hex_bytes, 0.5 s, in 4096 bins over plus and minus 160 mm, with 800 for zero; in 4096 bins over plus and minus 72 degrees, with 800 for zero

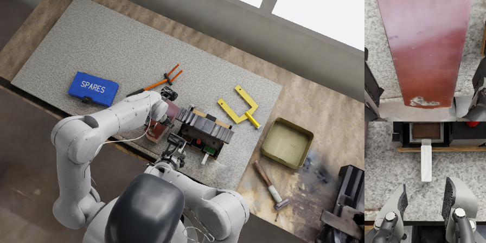R -21 1197 227, 29 77 57, 89 0 -45, 42. L -94 1194 381, 7 99 11, 82 1 -57, 109. Camera 1262, 0 96 29, 100 0 0

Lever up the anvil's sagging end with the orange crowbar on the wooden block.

800800800800800800A7382380271F80780380117E
